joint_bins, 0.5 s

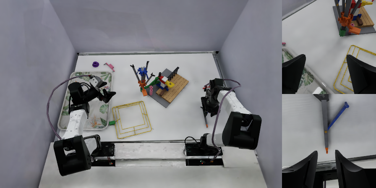R joints -10 77 46 -51 4 -9, 196 -356 71, 11 -10 -99, -2 -100 9, 35. L joints 13 60 29 14 60 16, 306 231 201, 66 -74 -14, -75 -67 -1, 81. Camera -173 54 959, 50 0 -87, -1 -100 0

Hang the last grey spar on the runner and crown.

128 128 128 128 128 129 105 128 128 128 128 128 128 254
